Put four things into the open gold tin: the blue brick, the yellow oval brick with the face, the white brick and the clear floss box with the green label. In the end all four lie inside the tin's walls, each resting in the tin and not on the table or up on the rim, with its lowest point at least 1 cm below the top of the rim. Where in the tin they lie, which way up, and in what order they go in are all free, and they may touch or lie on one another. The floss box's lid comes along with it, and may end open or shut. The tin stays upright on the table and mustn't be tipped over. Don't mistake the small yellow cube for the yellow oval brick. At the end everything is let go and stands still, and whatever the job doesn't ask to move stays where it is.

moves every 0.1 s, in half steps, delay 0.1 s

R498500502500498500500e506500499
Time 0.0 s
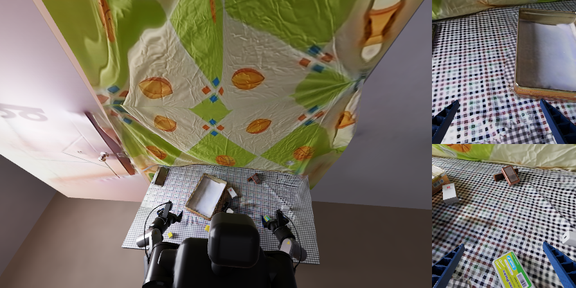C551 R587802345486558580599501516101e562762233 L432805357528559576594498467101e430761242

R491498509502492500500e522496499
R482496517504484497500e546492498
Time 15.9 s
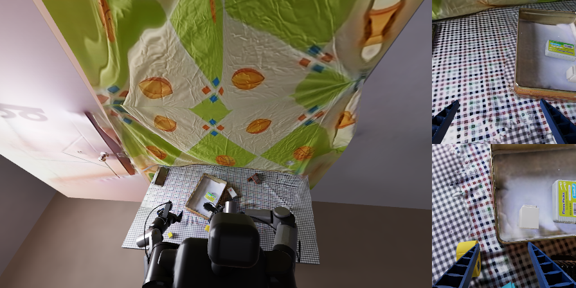C551 R492814342456586526548498588062e583735311 L432805357528559576594498467101e430761242

R513506401504490516500e559524441
R504500429500492512500e539514460
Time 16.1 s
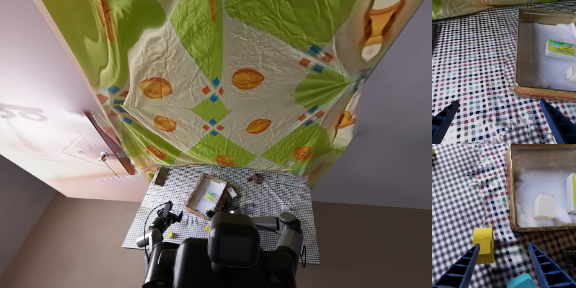C551 R493814332450583526544498590062e589738305 L432805357528559576594498467101e430761242

R504500467499496504500e516506482
R501500494
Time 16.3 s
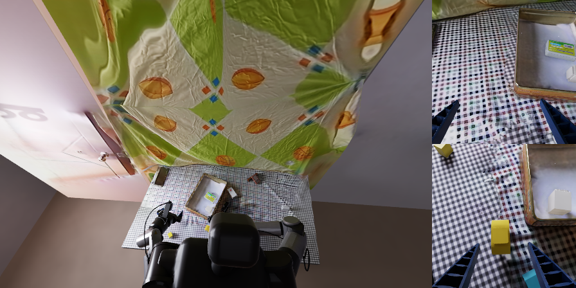C551 R493815328448582524543500590062e591739303 L432805357528559576594498467101e430761242

hold
hold
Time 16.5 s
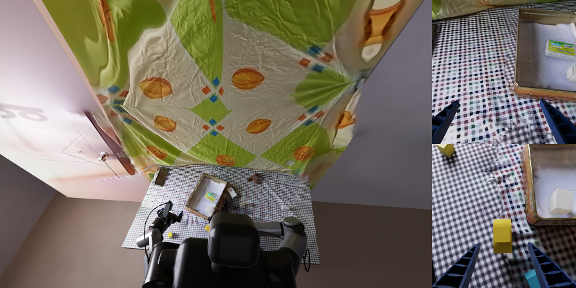C551 R493815328448582524543500590062e591739303 L432805357528559576594498467101e430761242

hold
R489514506
R477526509500498502500
R473546508
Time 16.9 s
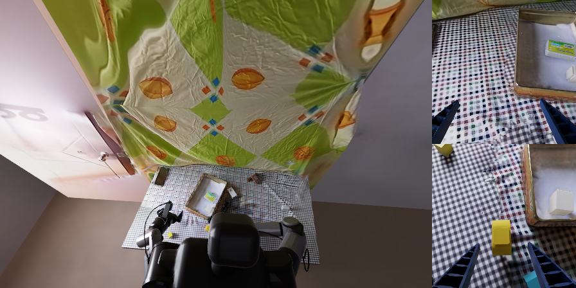C551 R492816329448582525543500590062e590740303 L432805357528559576594498467101e430761242

R475562508
R482560502
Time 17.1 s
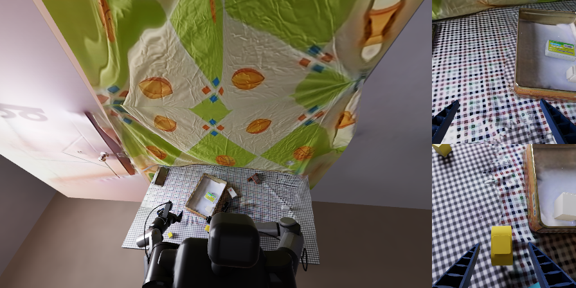C551 R489823330447581524542500591062e586743302 L432805357528559576594498467101e430761242

R490548501
R498534500500500500482
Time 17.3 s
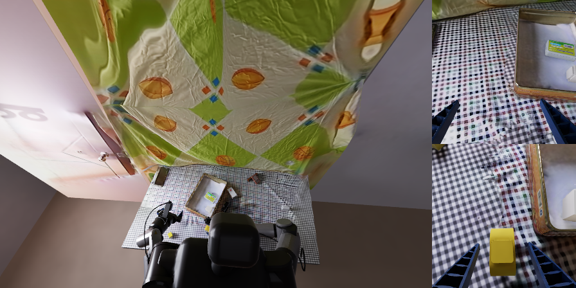C551 R487828331447581524542500591062e584745302 L432805357528559576594498467101e430761242

R500522498500500500482
R499512496500498500462
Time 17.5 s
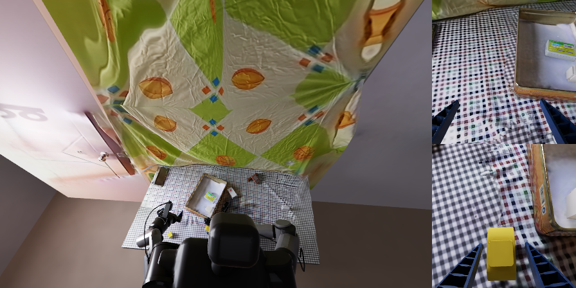C551 R487830331447581525542500591045e583746301 L432805357528559576594498467101e430761242

R498506498500498500471
R500502498500500500483
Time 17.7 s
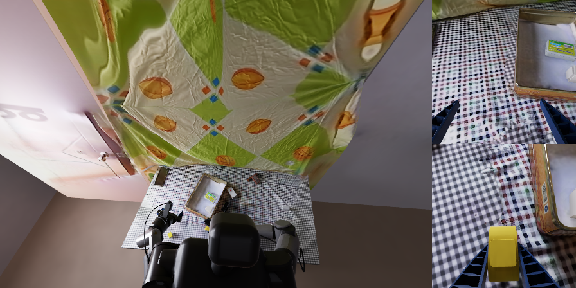C551 R487830331447581524542500591032e583746301 L432805357528559576594498467101e430761242

R500502498500500498486
R500458498498500498486
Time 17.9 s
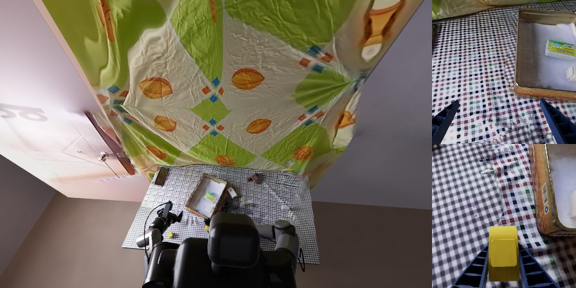C551 R487830331447581524541499591032e583746301 L432805357528559576594498467101e430761242

R500412498498500500486
R497428508
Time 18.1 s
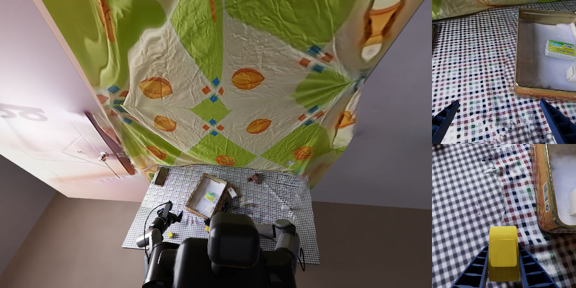C551 R488826329448582523542501591032e584744302 L432805357528559576594498467101e430761242

R497474508
hold
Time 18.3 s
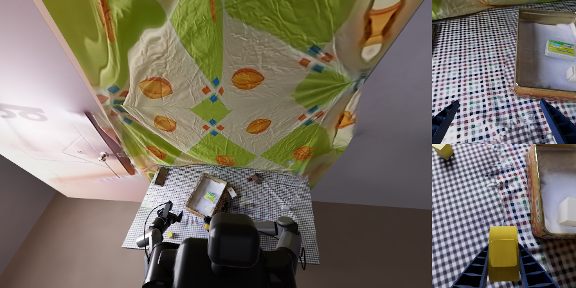C551 R487820330447582524541501591032e585742304 L432805357528559576594498467101e430761242

hold
hold
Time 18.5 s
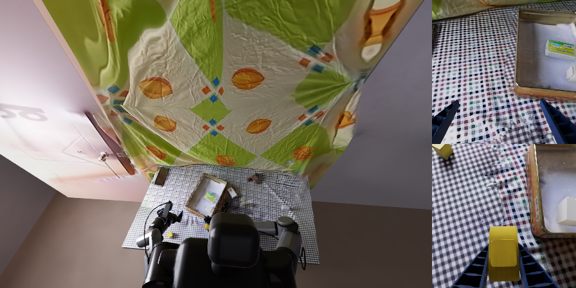C551 R487820330447582524541500591032e585741304 L432805357528559576594498467101e430761242

R495474521500502500490
R489450538500506500490
R478452562504508499490
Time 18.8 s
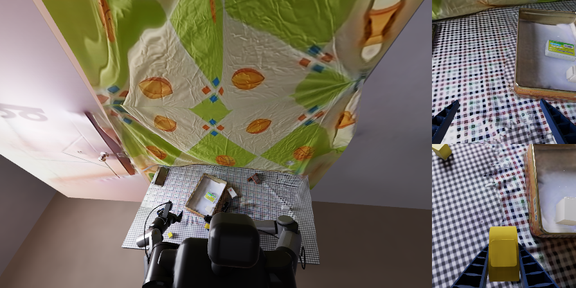C551 R487817332448582524543501590032e585740306 L432805357528559576594498467101e430761242

R475472568502506500490
R478484572502508500490
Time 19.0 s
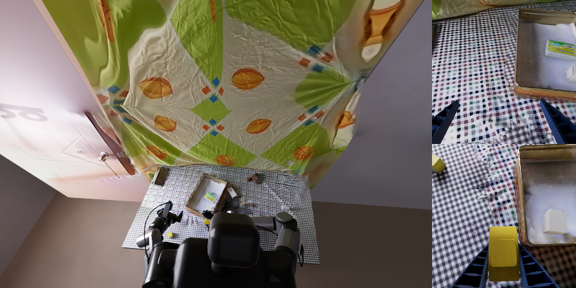C551 R484813340449582525545501589031e582738310 L432805357528559576594498467101e430761242

R478488576502510502490
R476494572502510502490
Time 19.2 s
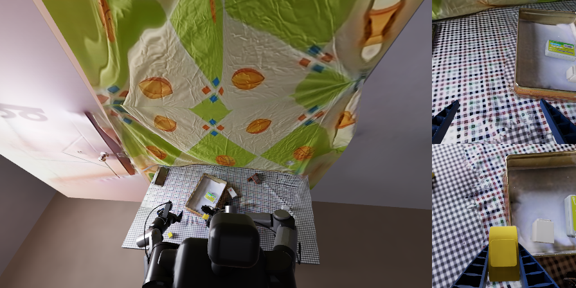C551 R483812345450582527548500588031e579737312 L432805357528559576594498467101e430761242

R478498574502510500490
R475504570500508500490
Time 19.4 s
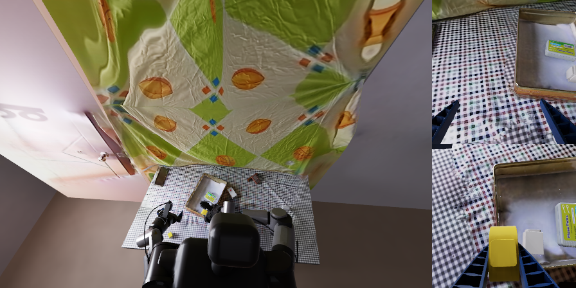C551 R480812354451582529552500586031e574736314 L432805357528559576594498467101e430761242

R476508572500508500490
R479518569502508500490
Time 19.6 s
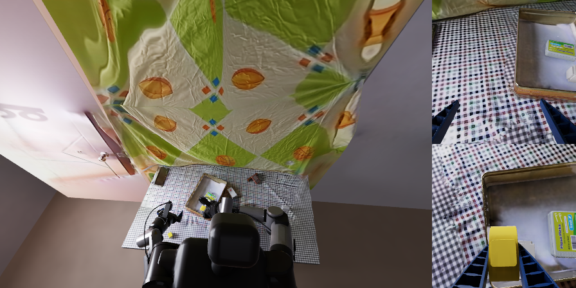C551 R478814361452582530554500584031e569736316 L432805357528559576594498467101e430761242

R479526566502508500490
R485542551500506500490
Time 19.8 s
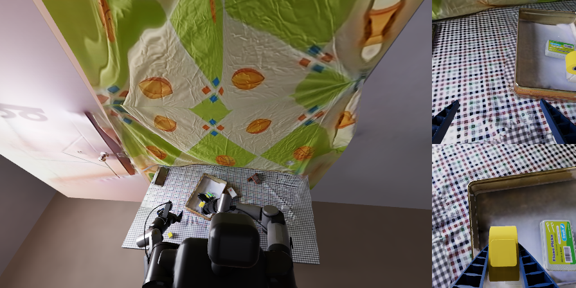C551 R477815366453582532556500583031e565736317 L432805357528559576594498467101e430761242

R488552542500506500490
R495554523
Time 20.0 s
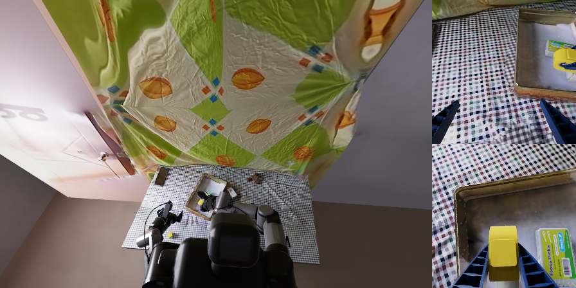C551 R475820371453582533557500582031e559737317 L432805357528559576594498467101e430761242

R495546509
R498534500
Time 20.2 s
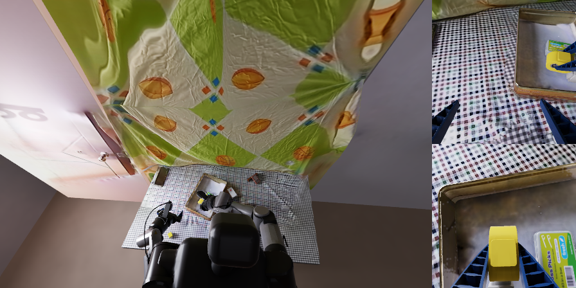C551 R474826374454582534558499581031e554738316 L432805357528559576594498467101e430761242

R502524500
R500512498500500500520
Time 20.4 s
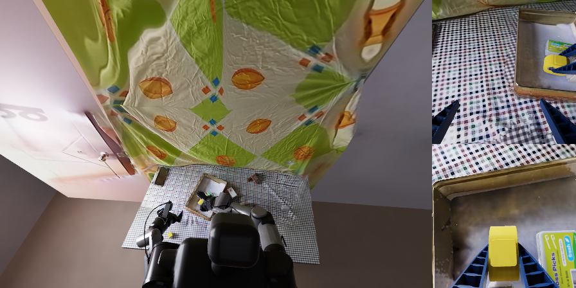C551 R474828374454582534558499581031e553739315 L432805357528559576594498467101e430761242

R500506498500500500520
R500502498500498502515
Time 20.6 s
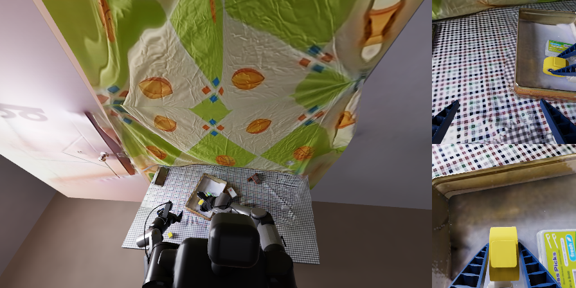C551 R474828374454582534558500581049e552739315 L432805357528559576594498467101e430761242

hold
R514474496
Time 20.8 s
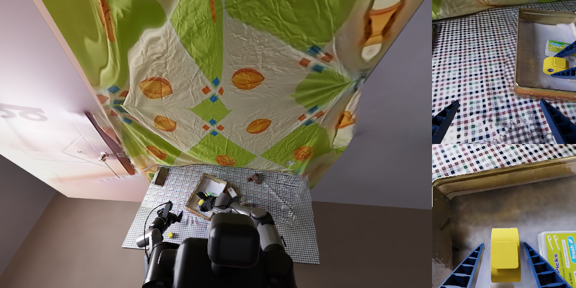C551 R474828374453582533558500582050e553739315 L432805357528559576594498467101e430761242

R521442493
R538422495502504502530
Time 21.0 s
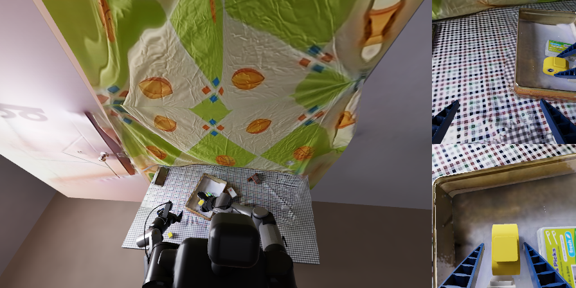C551 R476826373454582533558500581050e557738316 L432805357528559576594498467101e430761242

R551418491504506501530e588464510
R561424486506508503518e591468500
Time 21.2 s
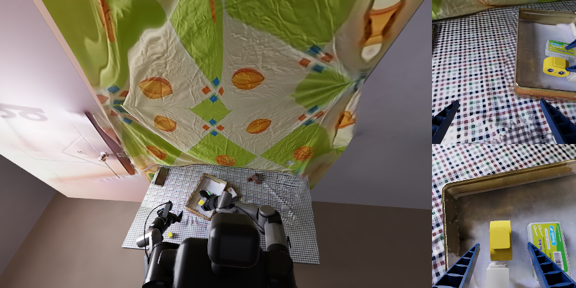C551 R480818372454582535560500580070e565735317 L432805357528559576594498467101e430761242

R562430483506510503500
R570432480506514503500
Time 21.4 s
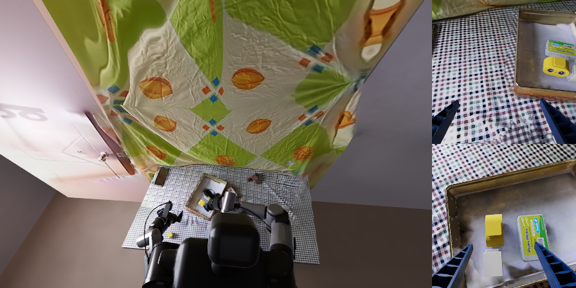C551 R486810371455581538563499578080e574732317 L432805357528559576594498467101e430761242

R576428479507516505500
R574434478507516505500
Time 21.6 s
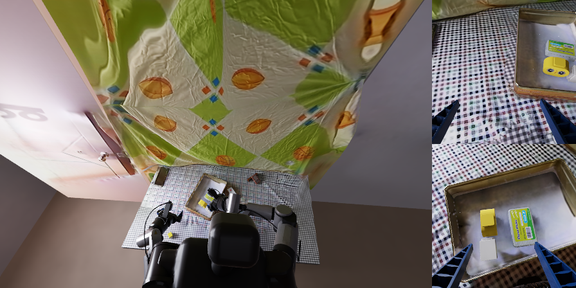C551 R496801368456579544569498573080e584730314 L432805357528559576594498467101e430761242

R570440480507516505500
R572442478507516505500
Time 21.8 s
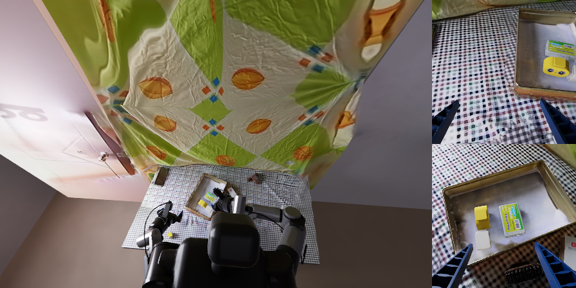C551 R503795366458577548573497568080e592728310 L432805357528559576594498467101e430761242

R576440479507518505500
R582438477507518505500
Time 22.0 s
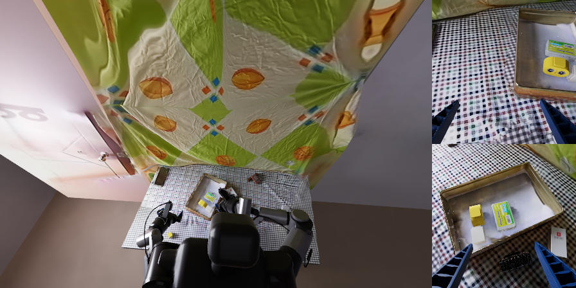C551 R511789364460575553578497563080e599725306 L432805357528559576594498467101e430761242

R584436476506518503500e566484434
R584440478506516503500e561486431
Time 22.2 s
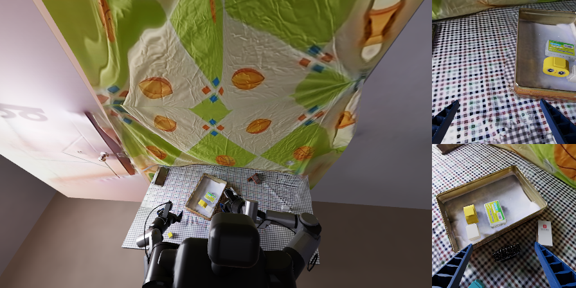C551 R517784363462573556581497559080e604723301 L432805357528559576594498467101e430761242

R576444477505514505500
R580446477505514503500
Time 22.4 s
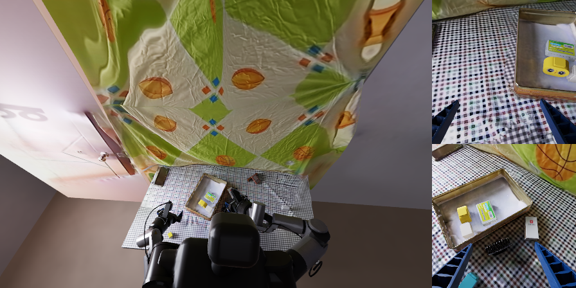C551 R527776360465571561585497553080e612720293 L432805357528559576594498467101e430761242

R580442477504512501500
R548466485502506500500e530472451
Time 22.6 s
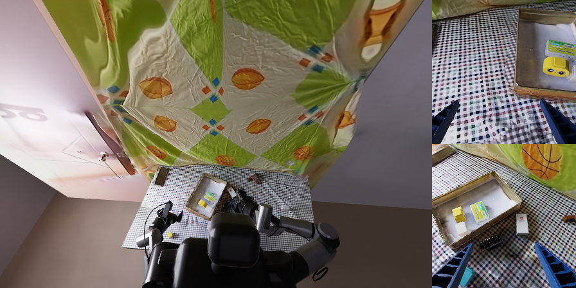C551 R533772358466570563587497550080e615716289 L432805357528559576594498467101e430761242

R516490496e509504477
R499502496
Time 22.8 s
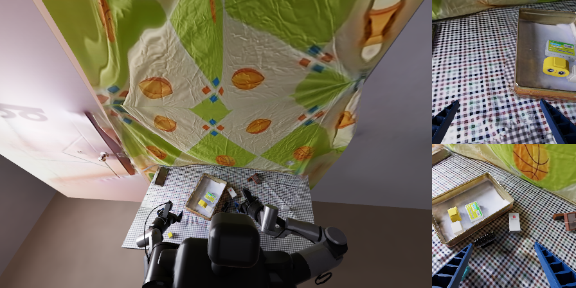C551 R537769358468569564588496548080e618713285 L432805357528559576594498467101e430761242

hold
hold
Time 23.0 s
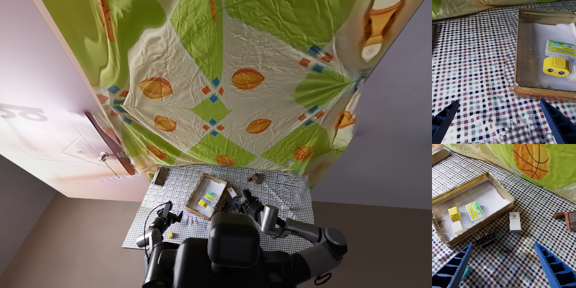C551 R537769357467570564588497548080e618714285 L432805357528559576594498467101e430761242

hold
L513500504500504500500e499502504
L551496517501514496500e493506519
L603492528501528494500e487510538
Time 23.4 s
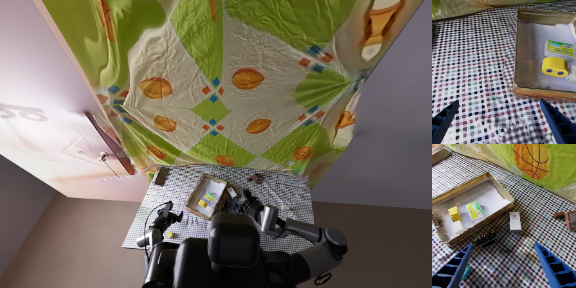C551 R537769357467570564588497548080e618714285 L436805358531558575593497464101e429762244

L648488532501540492500e482514557
L679486526501550492500e478514574
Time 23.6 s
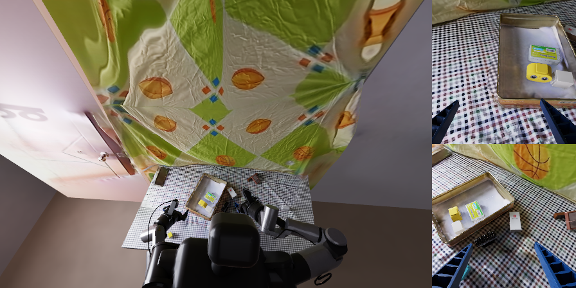C551 R537769357467570564588497548080e618714285 L446804361540557572589495455101e428762247

L697484509499560496500e476512588
L700486484498566502500e475508598
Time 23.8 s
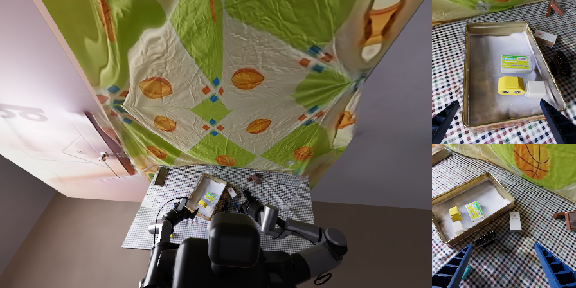C551 R537769357467570564587497548080e618714285 L470802362557556559575493434101e425764257

L686494460497568508500e476500602
L659510438496568517500e478492604
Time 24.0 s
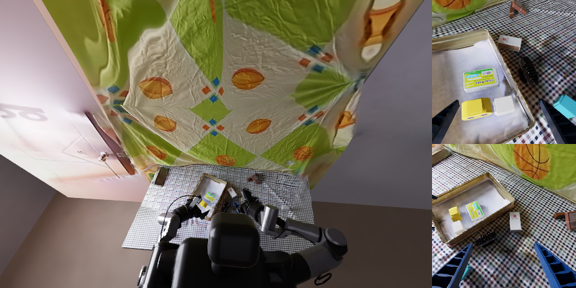C551 R537769357467570564587497548080e618714285 L490802359569558543557493418101e423764267

L623522426497566523500e482486601
L586534421498560527500e485480593
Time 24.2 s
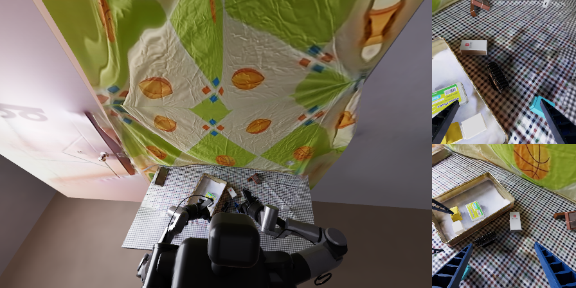C551 R537769357467570564587497548080e618714285 L500803353572563530542495409101e421763275

L550540426500552530500e485474585
L520544437500544530500e488472572
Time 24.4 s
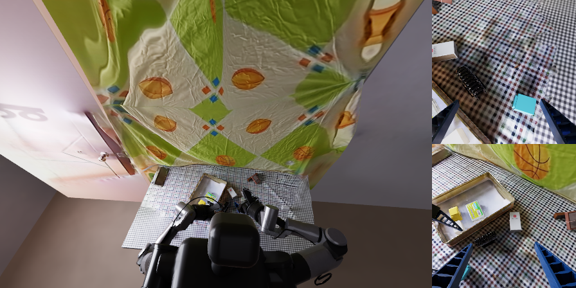C551 R537769357467570564587497548080e618714285 L509808343569572512519498402101e420761286

L499542452500534528500e492474560
L489534467499524522500e494480543
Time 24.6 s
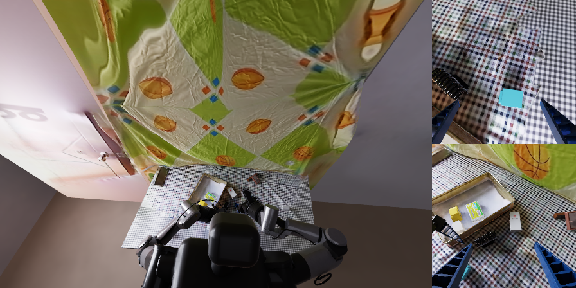C551 R537769357467570564587497548080e618714285 L509812338562578503506499400101e419758292

L490520483502514514500e498486527
L495508495501506506500e497494510
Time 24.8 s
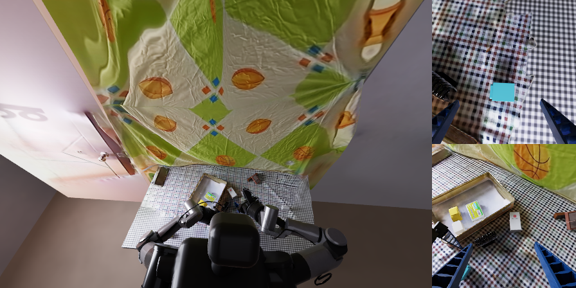C551 R537769357467570564587497548080e618714285 L508815336558582500501500400101e418757295

hold
hold
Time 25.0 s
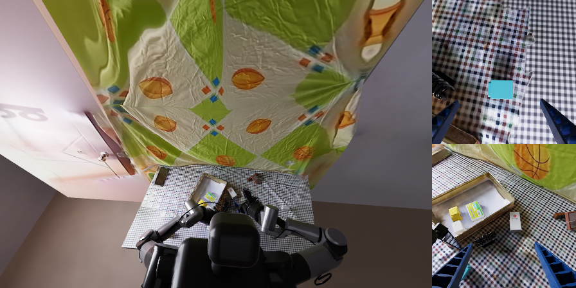C551 R537769357467570564587497548080e618714285 L508815336557582500500500400101e418756296

hold
hold
L506508499500500500468
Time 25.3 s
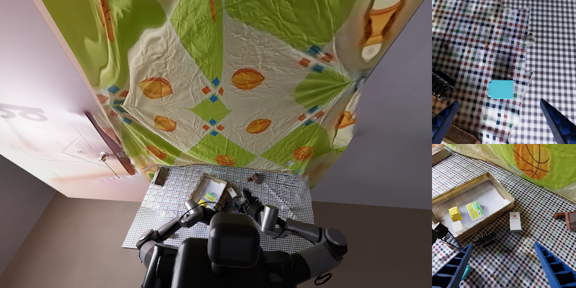C551 R537769357467570564587497548080e618714285 L508815336557582500500500400101e418756296

L512516498500500500468
L516518498500504500481
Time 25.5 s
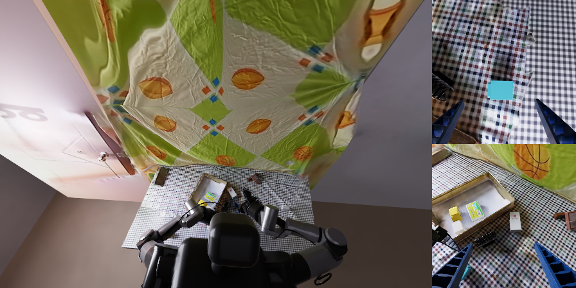C551 R537769357467570564587497548080e618714285 L509816335557582500500500400072e419757296

L516518498500510500500
L520538499500508498500
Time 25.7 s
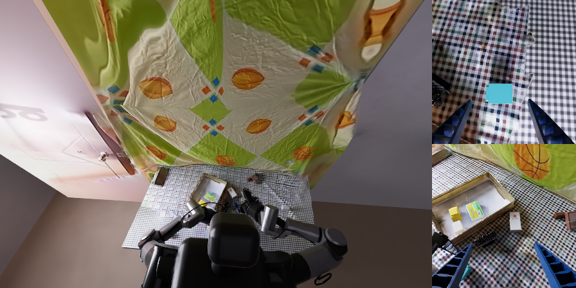C551 R537769357467570564587497548080e618714285 L511818335557582498496500400070e421757297

L524558499
L518556496
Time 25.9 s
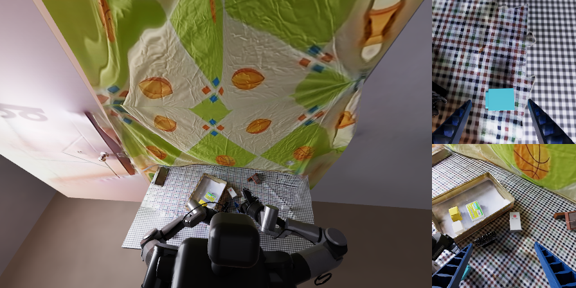C551 R537769357467570564587497548080e618714285 L513824335558582497495500400070e424758297

L510546497
L502532500500500500481
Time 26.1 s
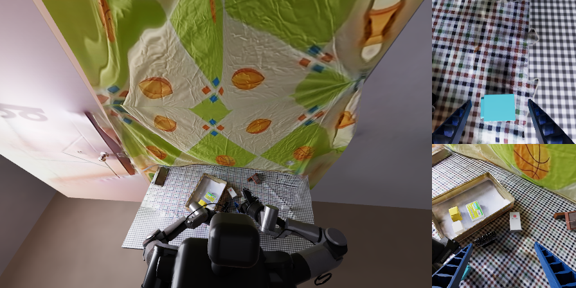C551 R537769357467570564587497548080e618714285 L514828335558582497495500400070e426759296

L500524498500500502481
L500512498500500500462
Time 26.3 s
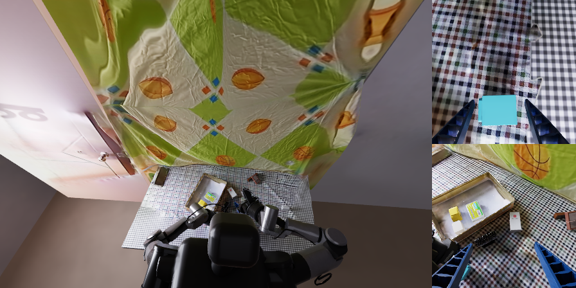C551 R537769357467570564587497548080e618714285 L514831335557582497495500400053e427760296

L500504498500500500471
L500502500500500500483
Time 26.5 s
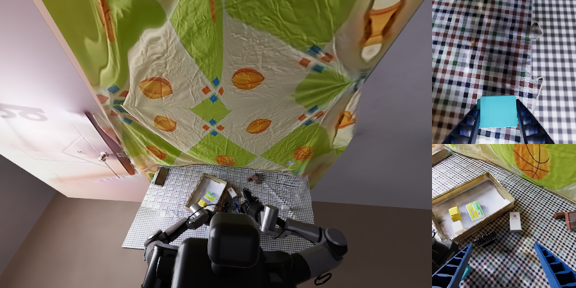C551 R537769357467570564587497548080e618714285 L515831335557582497495500400039e427760296

L500502500500500500486
L498456500500500500486
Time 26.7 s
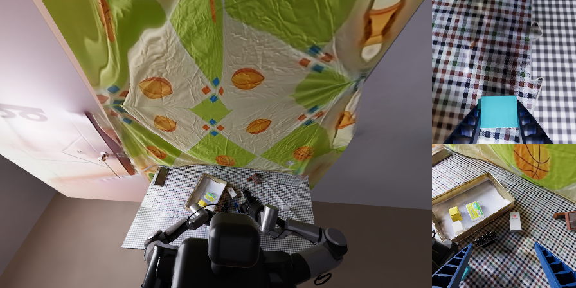C551 R537769357467570564587497548080e618714285 L515831335558582497495500400038e426760296

L498412500500500500486
L501432508
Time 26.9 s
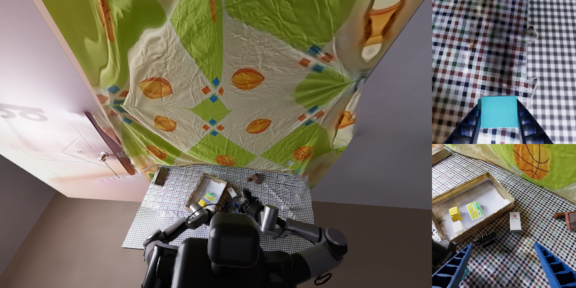C551 R537769357467570564587497548080e618714285 L514823334557582496495499400038e425759297

L501478506
hold
